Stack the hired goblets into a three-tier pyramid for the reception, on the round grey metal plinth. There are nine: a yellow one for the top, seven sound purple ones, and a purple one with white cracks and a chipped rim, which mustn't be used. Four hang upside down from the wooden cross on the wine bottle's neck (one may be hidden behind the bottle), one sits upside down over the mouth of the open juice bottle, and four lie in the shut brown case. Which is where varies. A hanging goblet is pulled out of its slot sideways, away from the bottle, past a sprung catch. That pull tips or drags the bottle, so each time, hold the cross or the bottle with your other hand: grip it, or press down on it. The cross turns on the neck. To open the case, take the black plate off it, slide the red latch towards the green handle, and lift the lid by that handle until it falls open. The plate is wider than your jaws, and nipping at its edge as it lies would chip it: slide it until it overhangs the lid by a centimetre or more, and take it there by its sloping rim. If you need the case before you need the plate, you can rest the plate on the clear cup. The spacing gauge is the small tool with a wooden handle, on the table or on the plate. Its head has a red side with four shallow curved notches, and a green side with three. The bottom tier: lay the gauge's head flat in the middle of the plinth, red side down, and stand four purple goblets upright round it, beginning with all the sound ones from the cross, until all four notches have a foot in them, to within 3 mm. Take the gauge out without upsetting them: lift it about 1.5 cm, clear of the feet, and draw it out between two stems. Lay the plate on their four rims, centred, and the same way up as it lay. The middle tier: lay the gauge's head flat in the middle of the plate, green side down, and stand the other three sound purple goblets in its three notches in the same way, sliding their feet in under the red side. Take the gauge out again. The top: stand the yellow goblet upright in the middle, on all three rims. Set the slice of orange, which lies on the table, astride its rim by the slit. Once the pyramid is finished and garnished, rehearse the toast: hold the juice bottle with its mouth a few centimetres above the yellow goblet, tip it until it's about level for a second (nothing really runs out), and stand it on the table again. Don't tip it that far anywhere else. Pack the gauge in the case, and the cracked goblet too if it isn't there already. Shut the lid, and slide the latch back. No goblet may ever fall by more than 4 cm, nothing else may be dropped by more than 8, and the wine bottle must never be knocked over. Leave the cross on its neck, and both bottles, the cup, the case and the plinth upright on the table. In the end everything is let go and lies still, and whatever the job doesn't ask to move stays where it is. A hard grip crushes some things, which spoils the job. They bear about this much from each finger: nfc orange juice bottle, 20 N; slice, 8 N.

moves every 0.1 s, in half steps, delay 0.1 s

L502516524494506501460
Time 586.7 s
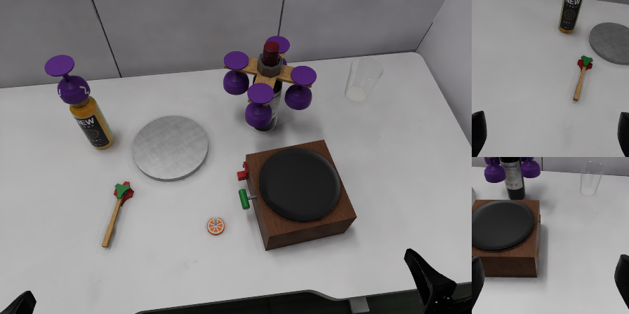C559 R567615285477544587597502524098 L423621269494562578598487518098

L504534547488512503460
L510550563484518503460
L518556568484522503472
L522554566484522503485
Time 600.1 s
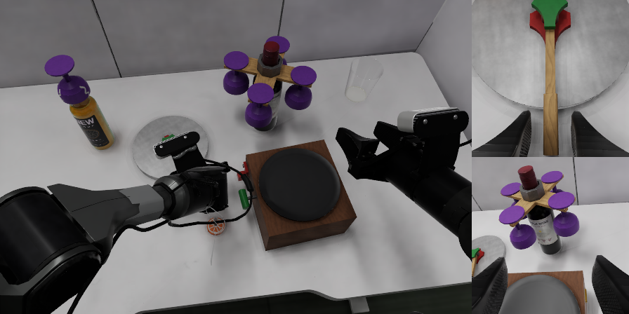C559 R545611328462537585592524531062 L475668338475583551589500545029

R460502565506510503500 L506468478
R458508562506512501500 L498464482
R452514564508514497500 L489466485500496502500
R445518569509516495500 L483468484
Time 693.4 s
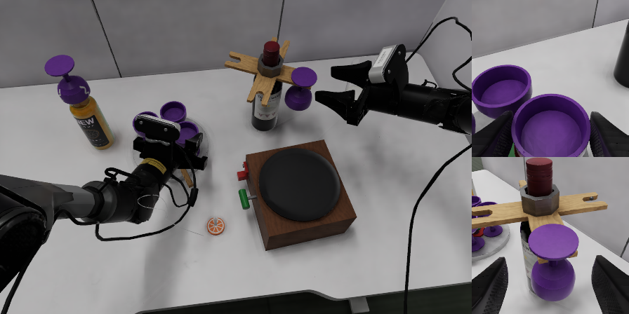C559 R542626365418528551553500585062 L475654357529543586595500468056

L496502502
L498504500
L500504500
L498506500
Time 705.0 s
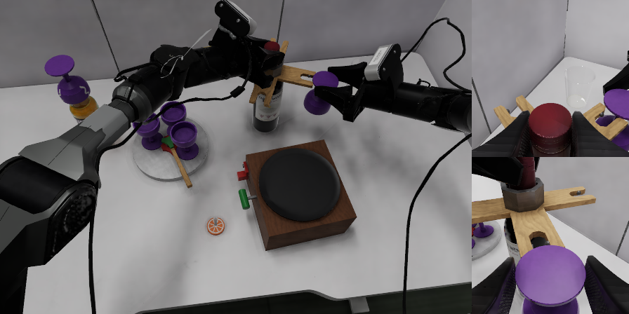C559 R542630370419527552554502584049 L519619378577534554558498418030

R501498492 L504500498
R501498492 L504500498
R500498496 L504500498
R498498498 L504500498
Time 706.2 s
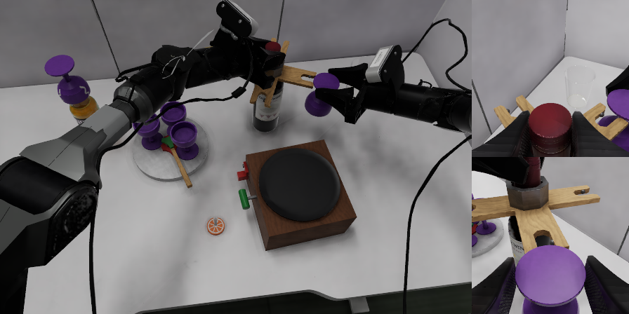C559 R542630369419528551553501585049 L520619378577534554558499418030

L502500498498500498517
L507500493
L509500491496504496500
L509500491
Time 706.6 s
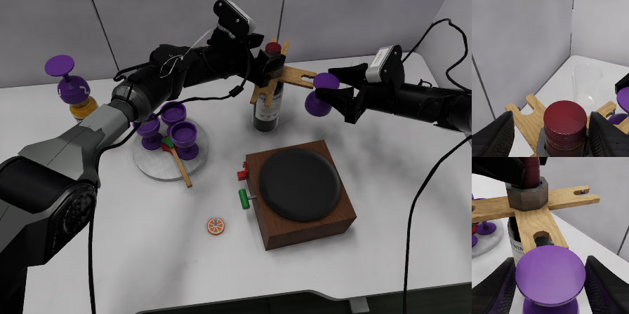C559 R542630369419528551553500585049 L518620380575535556559502419055

L507500493
L505502492
L505502494
L486494483
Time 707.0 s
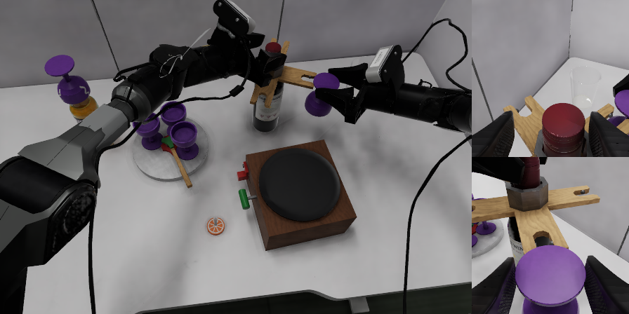C559 R542630369419528551553500585049 L518619380576534555559500419055

L465486469
L459486462490492499514
L463482463484484495514
L473492469477474492508
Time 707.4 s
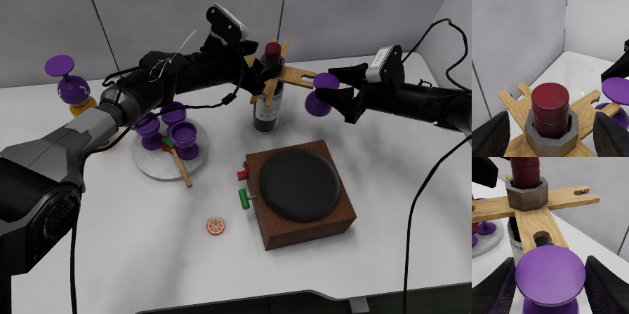C559 R542630369419528551553500585049 L515620374576536554559497419065

L478504474471468491500
L484510472469466489500
L485510470471464489500
R490484477495504508490 L481508468473464488500
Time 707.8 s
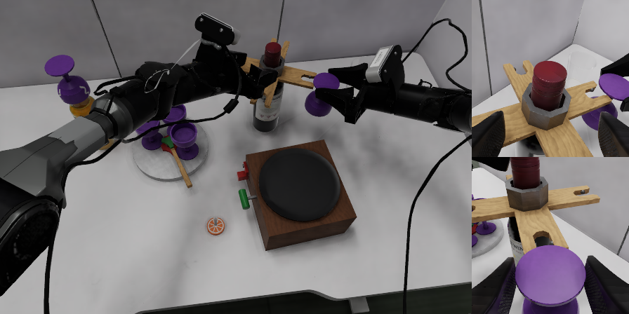C559 R542630369419528551553500585049 L512621369569542559570481431070

R482468454491508513490 L479504468475462488500
R471452447488514523490 L475500468477462486500
R460442450487518531490 L475498470479462484500
R469456469490516525490 L478496478487472489500
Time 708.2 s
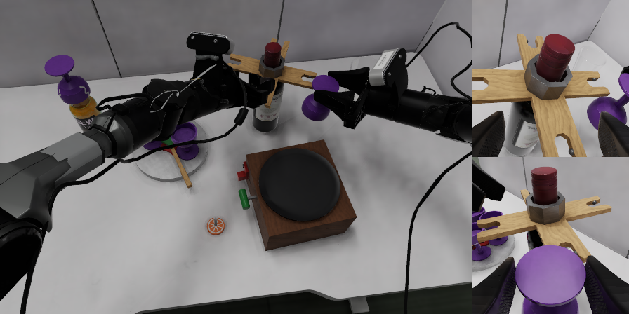C559 R539624362419523553556507582049 L509623363560547565580466451070

R473456486491520527490 L476494476489470487500
R474454498491524531490 L470492471489466485500
R471450505489528537490 L465490465490462481500
R471448513486530539490 L463488463488458477500
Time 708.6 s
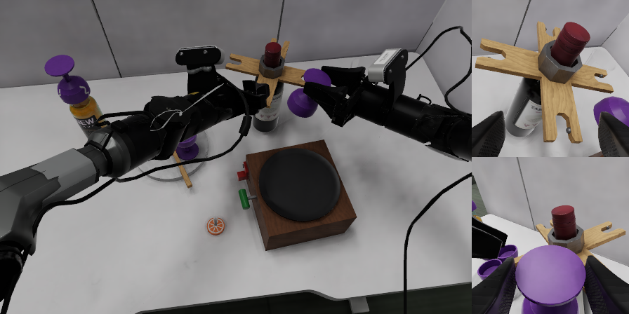C559 R534616358421513559561518577049 L506623359553549569584459465070

R474454518484530539490 L459486460492458473500
R476458520484528539490 L457482460496460474500
R476466518482526539490 L457476460499462470500
R476472516480526540490 L457472460503464470500
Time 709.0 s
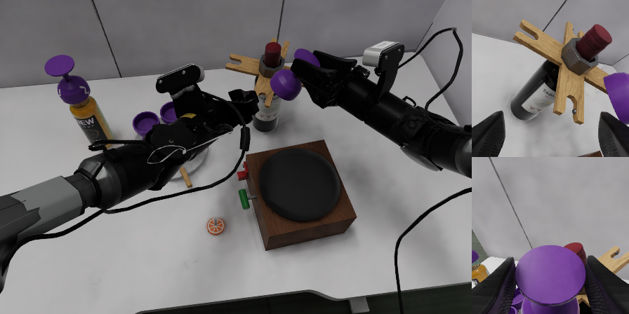C559 R528605360430499572566538565049 L500623351542548577582443491070

R475478512476524538490 L457468460505464466500
R475484510474522538490 L458466458507466465500
R474490504472520538490 L458464458509468463500
R472494501472518538490 L458460458511472463500
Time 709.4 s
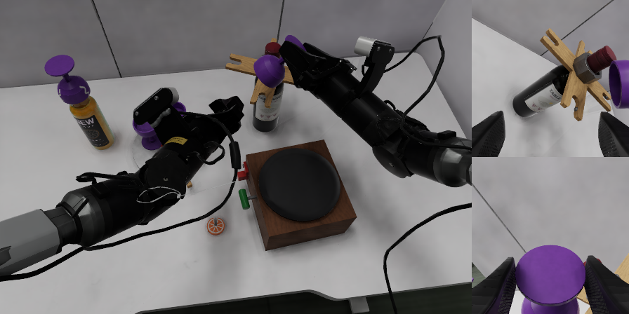C559 R523601362441493580563558552049 L494620343535542584570429506070

R468500495470518537490 L458458458514474461500
R465502491469516535490 L458456458516476459500
R461506482469512533490 L460454458516480457500
R460508478469510533490 L462454456518482455500
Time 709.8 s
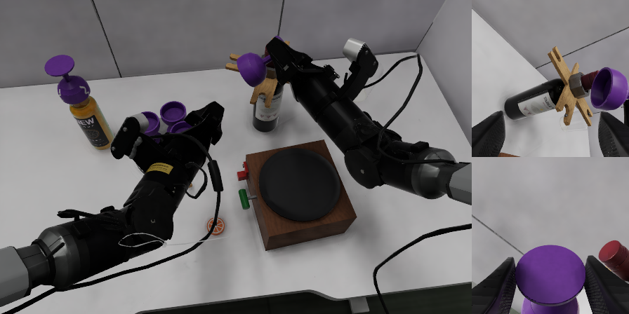C559 R517601360451495587553578535049 L487616336529532590552416513070

R457510470467508533490 L464452457518486455500
R453512466465506531490 L464452457518488455500
R450512457465504531490 L466452457518492453500
R448514453465502531490 L466452455520494454500
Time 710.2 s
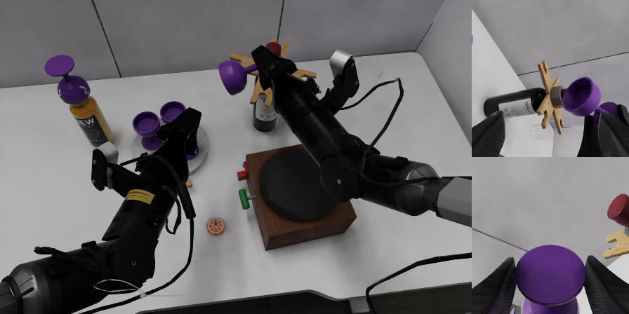C559 R511602355456502590538591517049 L481610329527519594529405511070

R445514445463500529490 L468452455520496454500
R445512441463498529490 L472454455520500456500
R460508456474496520490 L481464470515500469500
R466504459478496516490 L491472483512502483500
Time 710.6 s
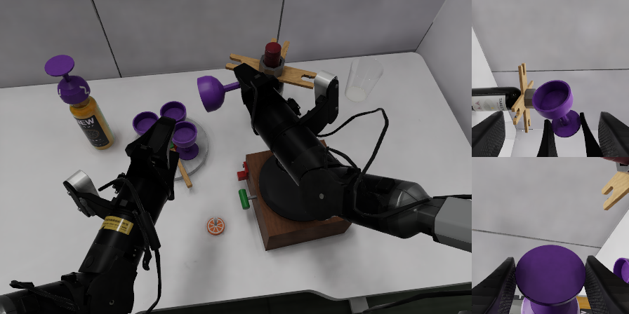C559 R504604347457511589523597500049 L477606322527507596507400506070

R467500461481494514490 L497480492509502495500
R466498459483494514490 L501484494508502499500
R467498465485494513490 L500486496508500501500
R471498469487494511490 L500486496508500501500
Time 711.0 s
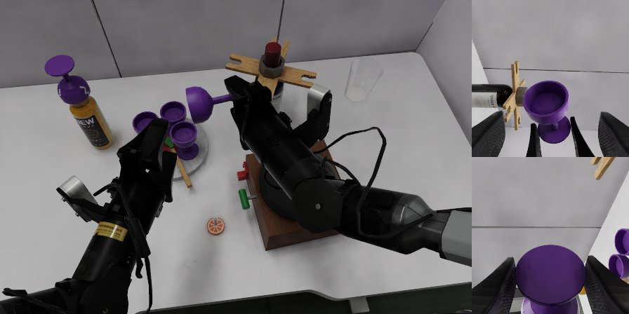C559 R499605340455517588512598488049 L476604321528503596500400504070

R476496474489494507490 L498488498506500501500
R478496476491494505490 L500494498
R480494478493494505490
R480494480493494505490
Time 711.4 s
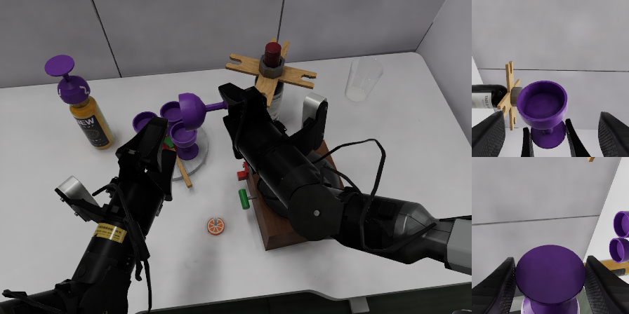C559 R497605337453519586507598482049 L476602320528501596499400501070

R478494480493494505490
R480496480493494505490
R481496486496494502490
R485496491498494500490
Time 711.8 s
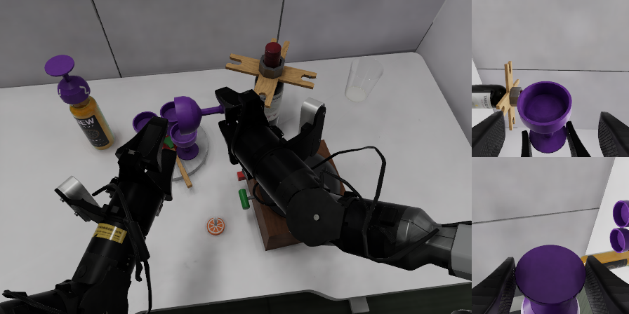C559 R495604334453521586503598478049 L476602320528500596499400501070

R487496493500494498490
R487496493500494498490
R486496495500494500490
R486496495500494500490
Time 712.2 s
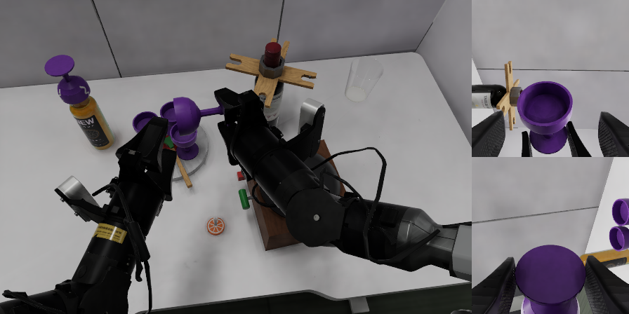C559 R495604334452521585503597478049 L476602320528500596500400501070

R490498495
R492498497
R496498498
hold
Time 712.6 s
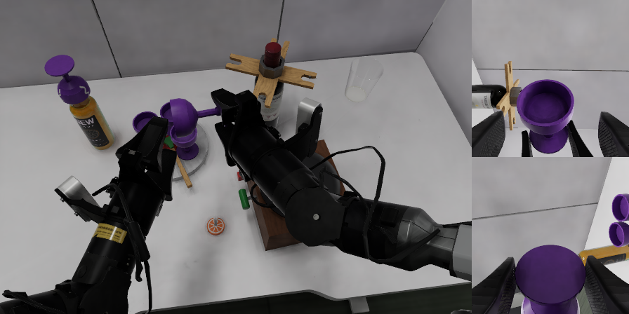C559 R494604333451521584504597477049 L476602320528500596500400501070

hold
hold
hold
L503502516500498498500
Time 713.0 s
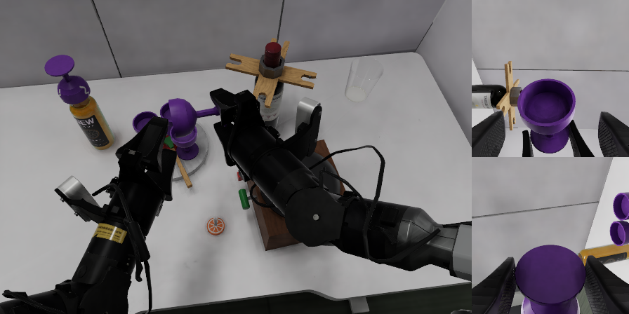C559 R494604333450521584504597478049 L476602320528500596500400501070

L507504529
L508502527
L511500529500496496500
L513500529
L511502531498496496500
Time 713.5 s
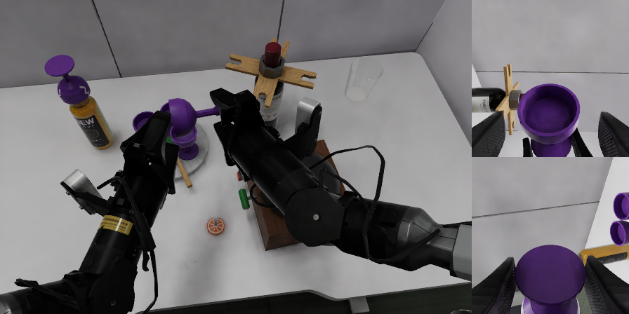C559 R494604333450521584504597478049 L477603323527500596500400500070

L508500525
L508500521
L510502521500498496500
L510504523
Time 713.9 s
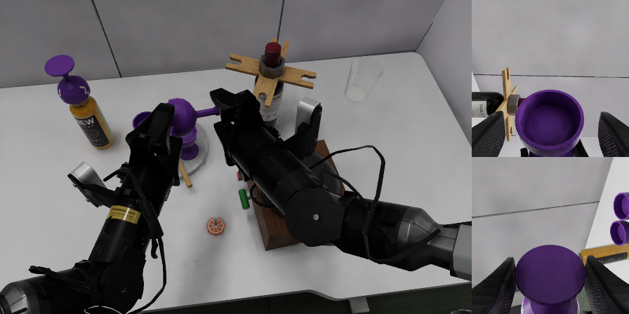C559 R494604333450521584504597478049 L477603327525500597499400500070

L510502523
L508498521500498496500
L507498515
L505500511
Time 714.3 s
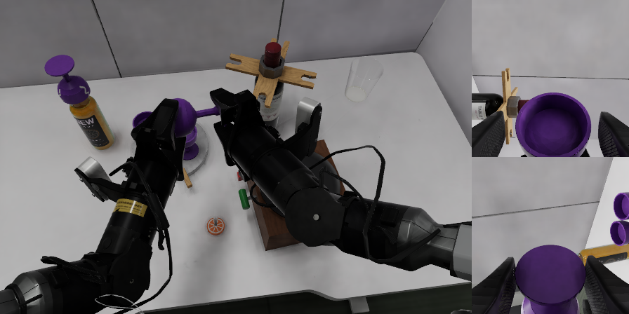C559 R494604333450521584504597478049 L478604329524500597498400500070

L503500508
L501498508
L501498508
L503498508
L503500506500498498475
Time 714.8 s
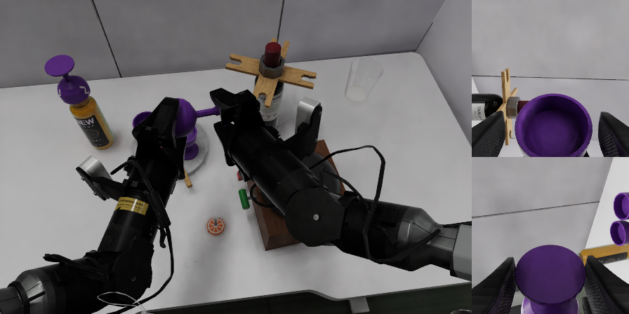C559 R494604333450521584504597478049 L478604330524500597498400500070

L502500502500500500475
L500498500500500500486
L500502500500500500489
L500502500500500500490
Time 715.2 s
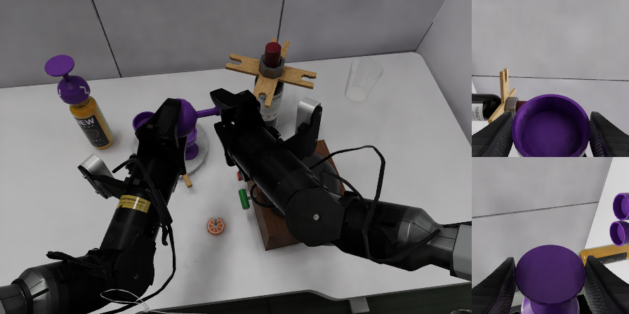C559 R494604333450521584504597478049 L479604330524499597497400500056

L500502500500500500490
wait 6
R498500500500500500514
R498500500500500500514
R498500500500500500510
hold
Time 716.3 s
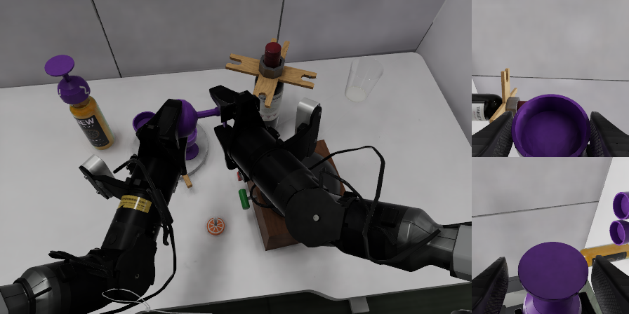C559 R494604333450521584504597478062 L479604330524500597497400500056

L498496500
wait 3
R514496483
R526494462
R533494451
R537498451
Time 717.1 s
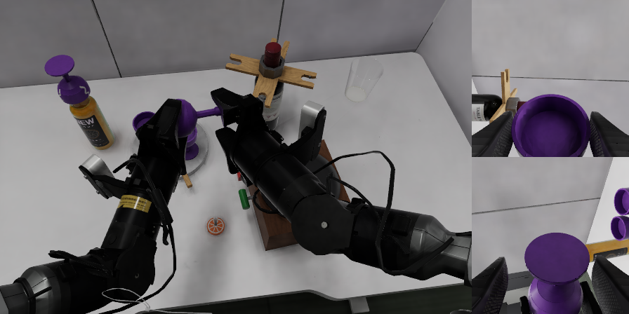C559 R495602329449520584503598478062 L479604330524500597497400500056

R541522474495492488460 L492510501501502516490
R545544492492482479460 L482522502503504530490
R540560502491472469460 L477534506504506543490
R530566499491466463471 L477538506504508549490
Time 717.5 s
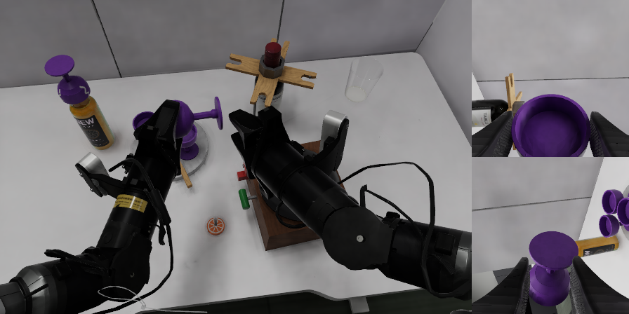C559 R500603325447523582506597477029 L477605331524500597504400499056

R522564496494466459485 L481540506504510549490
R522564496494468457500 L481544506503510551490
R526564498494470455500 L483546509504510549490
R530562499494472455500 L483550509501508550490
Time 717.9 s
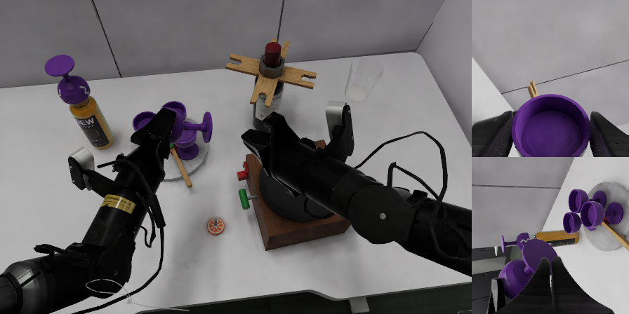C559 R505611326440537571529593477000 L473611332528505596529405496056

R532560499494472455500 L485554511499508550490
R534558501492472455500 L485558511499508550490
R538560503492474453500 L485560513499510550490
R542560504490474453500 L485560511497510550490
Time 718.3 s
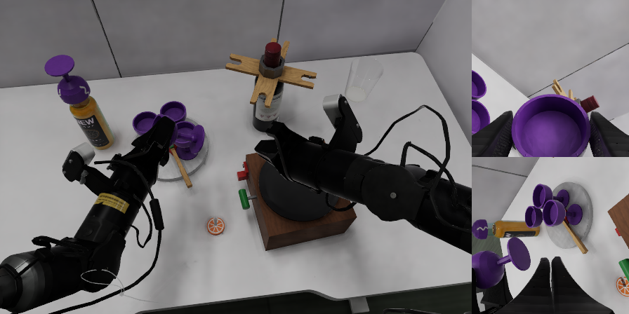C559 R511620326441555559555581481000 L470618334531512594556418492056

R548560504490476453500 L485560513497510550490
R552558503488476455500 L485562513497510550490
R556558501488476455500 L485562515497512550490
R558556501488476455500 L485562515495512550490
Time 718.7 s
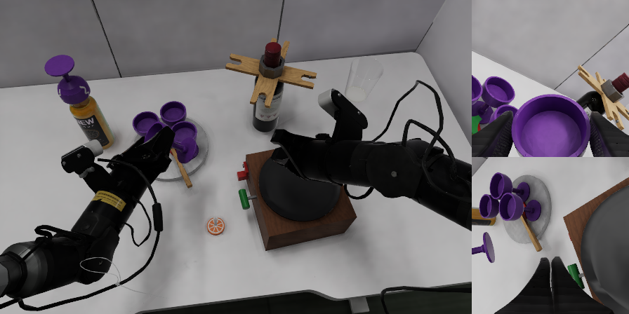C559 R518628327449570549575564486000 L467627336532520593576436488056

R562554502486476455500 L482560516495512550490
R564552502486476455500 L482558520498512548490
R568548502484476454500 L484552527500514546490
R570546500484474454500 L483548529500514546490
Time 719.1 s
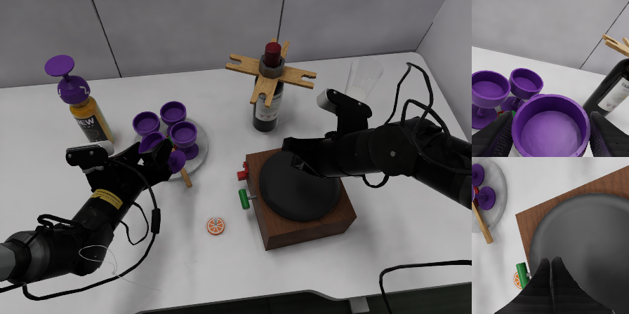C559 R526634328460582540588547493000 L464635338532530590588456484056

R572542501482474456500 L483546533500514546490
R572540499482474458500 L483546535500514546490
R553530497487482471500 L488532525499510530490
R549526496486484473500 L488528525501508528490
